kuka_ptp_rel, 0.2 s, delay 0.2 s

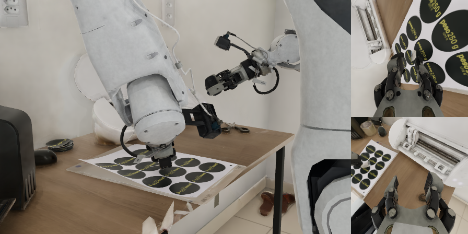R joints -104 -67 104 -118 -59 -35 39, 401 -236 139, 72 51 -47, 58 -82 0, 71. L joints 173 68 -111 -108 76 41 -17, 333 67 44, 44 -66 -61, -57 32 -76, 27. Camera -135 665 310, 57 -79 -23, -81 -59 0

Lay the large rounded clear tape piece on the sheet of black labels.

R: GRIP(71.9)
L: PTP_REL {A1 -8.97, A2 -7.03, A3 2.50, A4 -5.54, A5 -7.51, A6 -8.73, A7 8.03}
L: GRIP(44.9)
